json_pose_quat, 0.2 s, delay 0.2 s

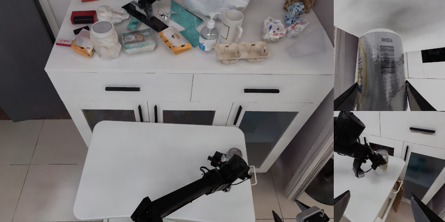R 253 -279 211, 84 48 -26, 49 -87 0, 88. L 455 -132 109, 73 -29 -62, 37 93 0, 66. Camera -33 71 1076, 58 8 -81, 13 -99 0
{"right": {"position": [0.253, -0.279, 0.211], "rotation": [0.155, -0.767, -0.201, -0.589], "gripper": 0.088}, "left": {"position": [0.455, -0.132, 0.109], "rotation": [0.427, 0.171, 0.884, -0.082], "gripper": 0.066}}

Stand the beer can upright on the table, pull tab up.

{"left": {"position": [0.459, -0.133, 0.121], "rotation": [0.443, 0.162, 0.877, -0.087], "gripper": 0.043}}
